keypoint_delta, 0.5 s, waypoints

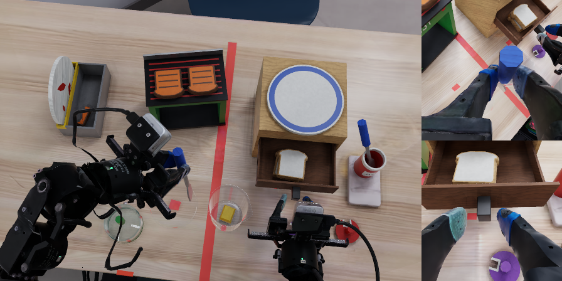R 151 796 180, 8 43 90, 100 1 -9, 31. L -45 669 204, 69 61 38, 61 -23 -76, 15. Camera 899, 0 94 34, 100 0 0

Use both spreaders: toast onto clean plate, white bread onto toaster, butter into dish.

R524442507507530486515517487 L500500500491503511509497489
